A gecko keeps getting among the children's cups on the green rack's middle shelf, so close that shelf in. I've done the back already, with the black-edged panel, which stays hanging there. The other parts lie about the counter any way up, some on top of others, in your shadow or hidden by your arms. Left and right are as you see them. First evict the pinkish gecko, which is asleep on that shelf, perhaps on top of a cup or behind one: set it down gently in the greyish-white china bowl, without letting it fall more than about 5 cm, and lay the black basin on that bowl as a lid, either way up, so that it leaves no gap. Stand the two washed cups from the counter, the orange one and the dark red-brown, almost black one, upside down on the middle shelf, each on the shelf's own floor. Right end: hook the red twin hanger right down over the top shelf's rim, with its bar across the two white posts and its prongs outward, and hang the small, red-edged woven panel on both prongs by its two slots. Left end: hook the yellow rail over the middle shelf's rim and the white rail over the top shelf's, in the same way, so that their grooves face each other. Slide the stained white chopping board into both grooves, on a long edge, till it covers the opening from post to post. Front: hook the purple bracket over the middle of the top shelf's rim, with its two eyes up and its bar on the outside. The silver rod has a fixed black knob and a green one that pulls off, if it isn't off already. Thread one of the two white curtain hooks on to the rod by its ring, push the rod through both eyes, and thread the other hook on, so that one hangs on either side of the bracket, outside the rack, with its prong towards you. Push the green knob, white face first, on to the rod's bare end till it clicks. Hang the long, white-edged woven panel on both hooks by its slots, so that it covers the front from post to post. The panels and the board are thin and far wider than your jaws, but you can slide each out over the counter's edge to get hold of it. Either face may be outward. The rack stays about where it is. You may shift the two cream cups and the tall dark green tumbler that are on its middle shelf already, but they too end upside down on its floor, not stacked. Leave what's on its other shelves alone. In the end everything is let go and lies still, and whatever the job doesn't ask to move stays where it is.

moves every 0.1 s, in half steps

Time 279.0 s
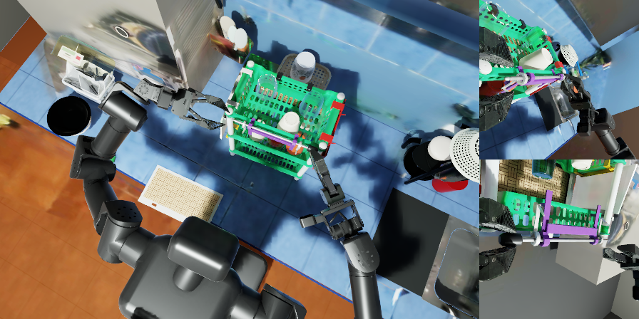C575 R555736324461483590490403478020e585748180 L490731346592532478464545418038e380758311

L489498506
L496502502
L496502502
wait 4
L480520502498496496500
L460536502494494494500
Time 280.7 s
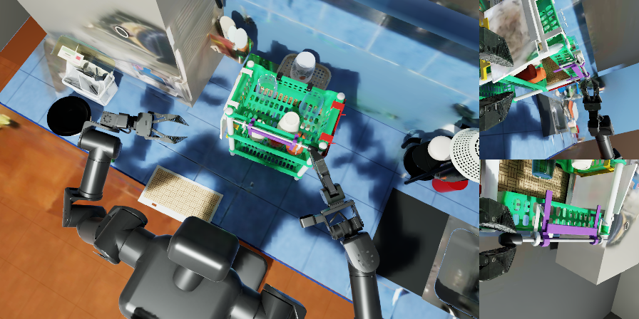C575 R555736324461483590490403478020e585748180 L453763346599514491487532406038e369778272

L410582502483478494500
L411582501481478495500
L410580499481476495500
L411580501480474493500
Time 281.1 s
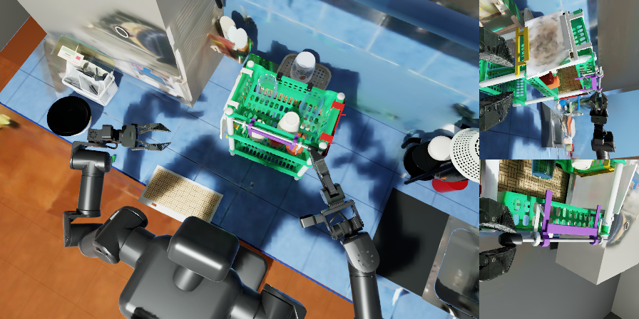C575 R555736324461483590490403478020e585748180 L435779346599509505503521402038e370782257

L410580499479472495500
L410580499477470496500
L409578497477468499500
L409580496475464500500
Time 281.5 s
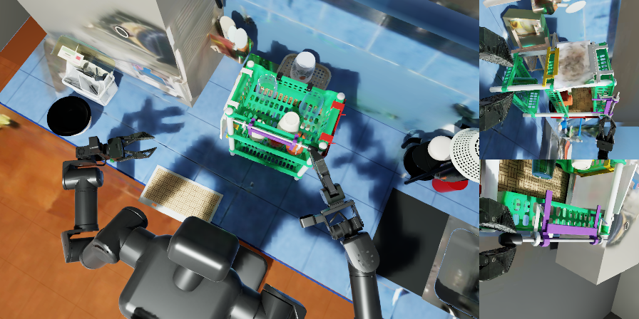C575 R555736324461483590490403478020e585748180 L417794346596510525525505403038e372782246

L408580494473462501500
L408580494471460502500
L408578494471456505500
L406578490470454508500e496474438
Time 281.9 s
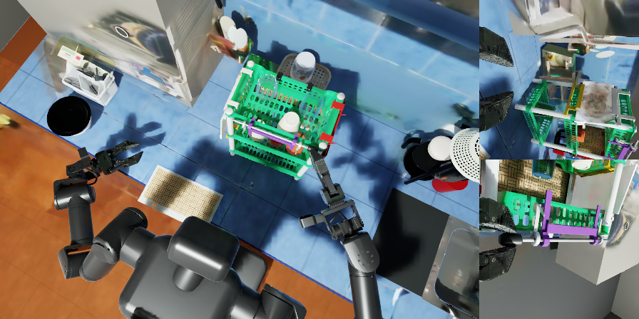C575 R555736324461483590490403478020e585748180 L398810346584519551553487416038e373780234

L407576485468454513500e490466437
L408576482468454516500
L410572481469454519500
L410572481470454521500
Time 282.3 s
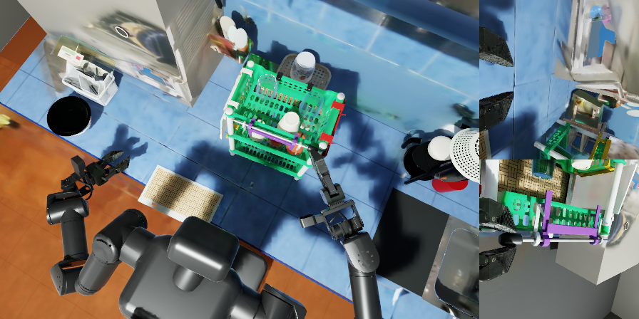C575 R555736324461483590490403478020e585748180 L378826343559542569580479444038e373775223

L410568481472456524500e493470463
L410568479473458526500e489470472
L415572474474464531500
L417572478476466531500
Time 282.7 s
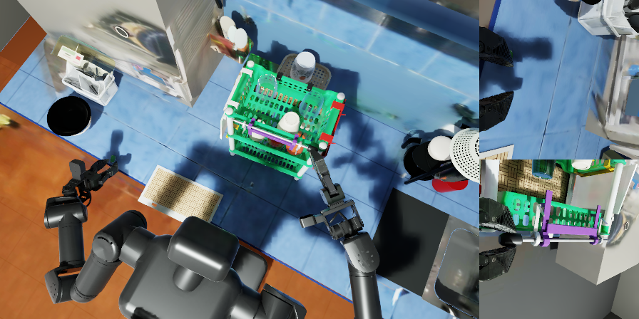C575 R555736324461483590490403478020e585748180 L358840339525564572596491475038e373771218

L438554484483474523500
L461536492491484516500e490492503
L484518500496492509500e488490502
L497508495
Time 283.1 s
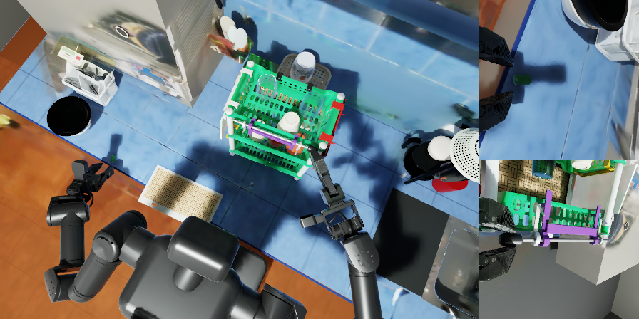C575 R555736324461483590490403478020e585748180 L350846338510571570599500486038e372771219

L503504496
hold
hold
L504518516
L507536533
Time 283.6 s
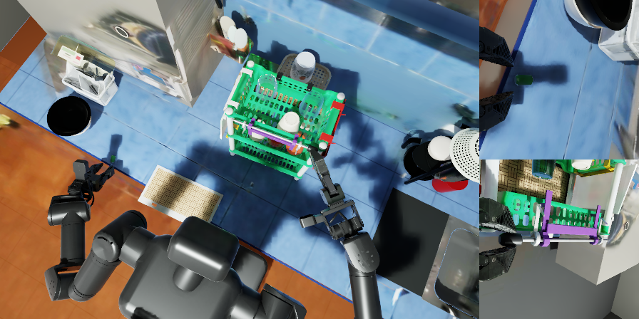C575 R555736324461483590490403478020e585748180 L351849339510571569599500486038e371771220

L507538542
L508534539501500497500e486512540
L505524529e485504531
L503518519
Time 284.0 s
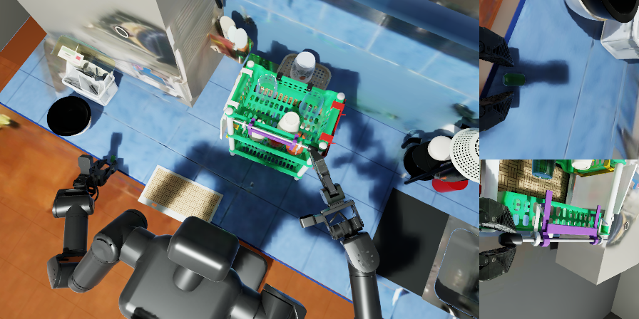C575 R555736324461483590490403478020e585748180 L351855345510571570599499486038e369774227

L503514514
L504512516
L501506511
L501500506e493496504
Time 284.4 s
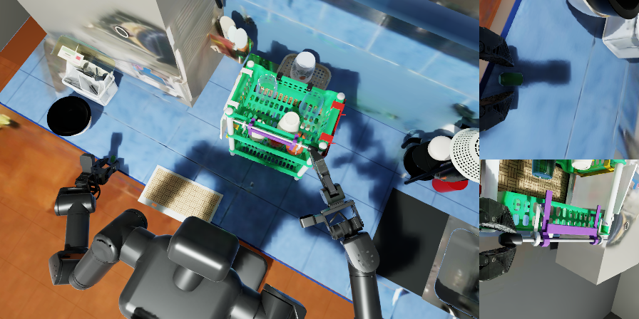C575 R555736324461483590490403478020e585748180 L352857347511571570599499486038e369775229

hold
hold
L499502498500500500462
L500500500500500500462
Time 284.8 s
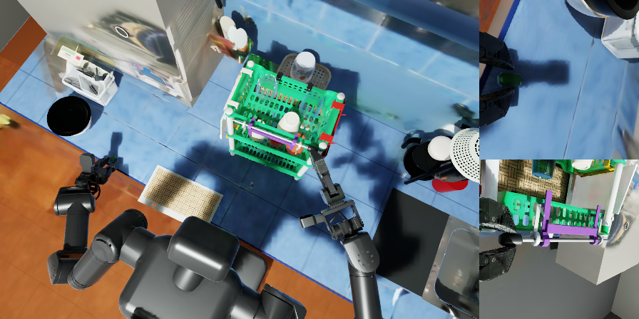C575 R555736324461483590490403478020e585748180 L352857348511571570599499486025e369774229

L500500500500502500471
L500500500500502500481
L500500500500500500481
L500500500500500500481
L502488499
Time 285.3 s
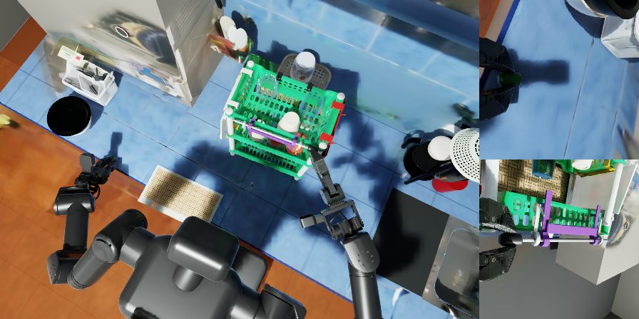C575 R555736324461483590490403478020e585748180 L352857348511571570599499485020e368774229

L502476499
L498454501
L496442500
L495442503
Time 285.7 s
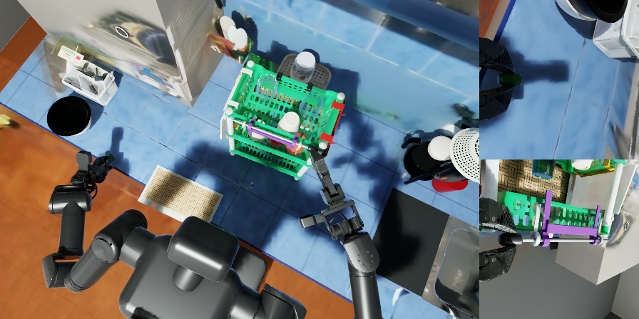C575 R555736324461483590490403478020e585748180 L352848347511571569599499485020e367771227

L496450500e483474489
L498470501e487482493
L496490500
hold
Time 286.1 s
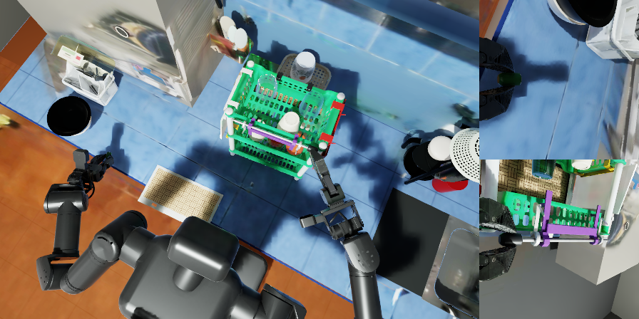C575 R555736324461483590490403478020e585748180 L352843348511571570599499485020e365768226

hold
L520480503505512497490
L541464505510524492490
L566444507518538490490
L582432507523546487490
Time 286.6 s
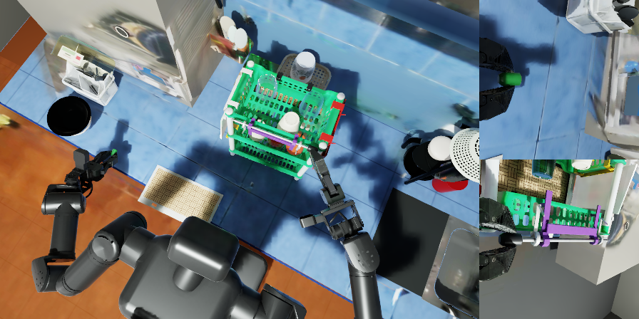C575 R555736324461483590490403478020e585748180 L361836349527564572595495468020e363766225

L586432507525546488490
L586434507528544489490
L590434510533544489490
L590434514536542491490
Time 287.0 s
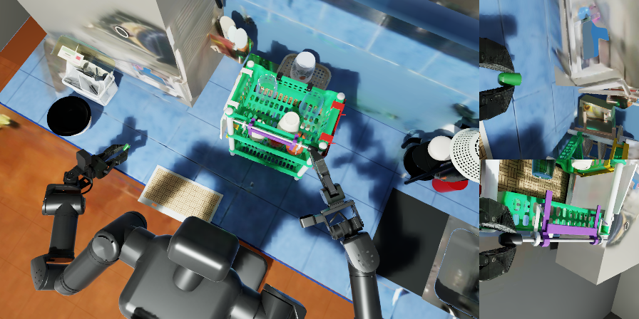C575 R555736324461483590490403478020e585748180 L382820351559543568576500435020e363766226

L592434518542540493490
L595434518544538494490
L596436520546534497490
L597434522551532501490
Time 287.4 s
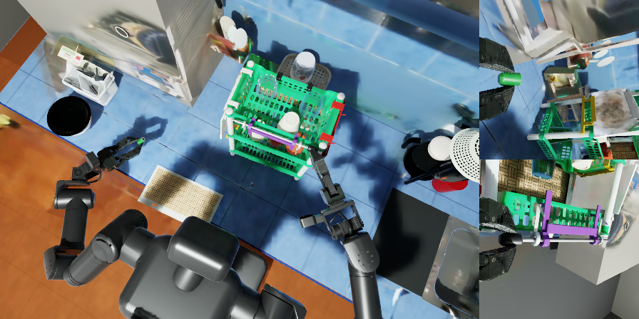C575 R555736324461483590490403478020e585748180 L402806354578520560555523420020e366774233

L597432519553528505490
L597432519554524507490
L597430517553522509490
L597430517551518513490
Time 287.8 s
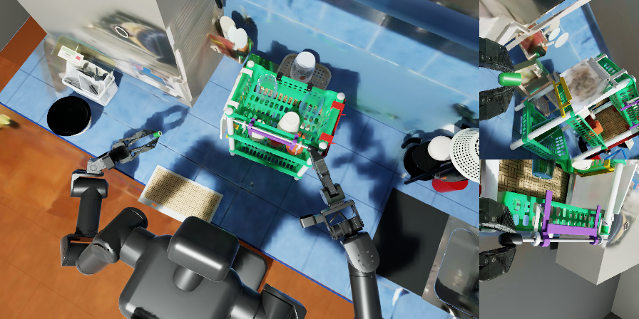C575 R555736324461483590490403478020e585748180 L421793357586506550538556427020e372782243

L596424513547516520490
L595420507545514523490
L594416501539512524490e516514525
L594418496532510526490e514512525
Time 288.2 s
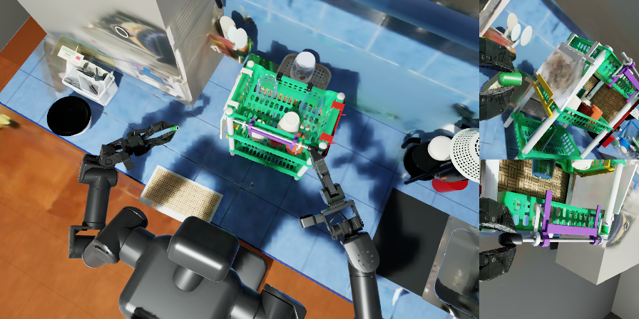C575 R555736324461483590490403478020e585748180 L440779358589509544520580444020e374784249

L590412494525510525490
L587412488521510525490
L588412481514510525490
L587412479508510523490
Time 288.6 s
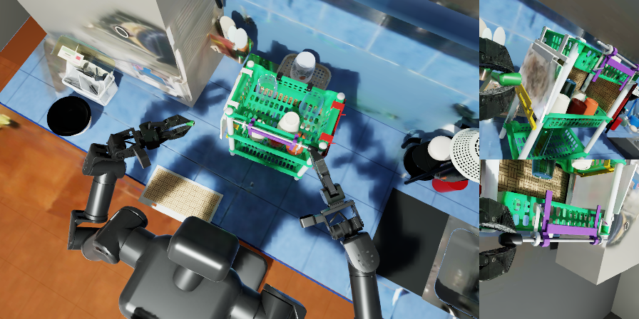C575 R555736324461483590490403478020e585748180 L457763356589521540501587451020e373783258

L587408475504510523490
L586408473500510521490
L584406470496512518490
L584406470494514517490
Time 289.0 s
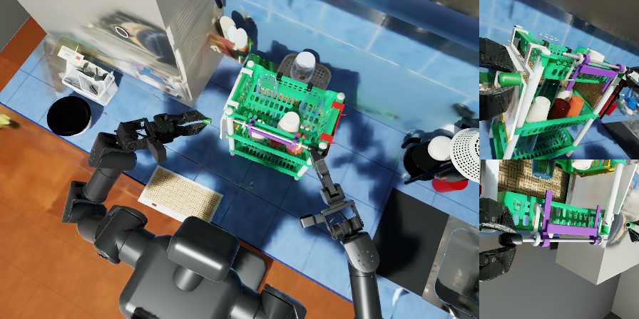C575 R555736324461483590490403478020e585748180 L474747351587536533485584447020e369776279

L564422476495510512490
L545440482498508508490
L537464498
L538472511
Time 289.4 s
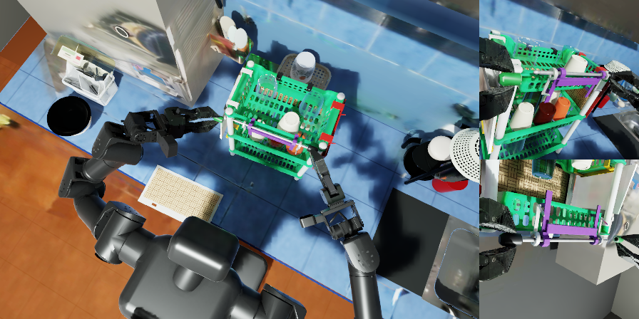C575 R555736324461483590490403478020e585748180 L483737349587542528479581446020e370765297

L524488510
L508494502
hold
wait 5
L507498496
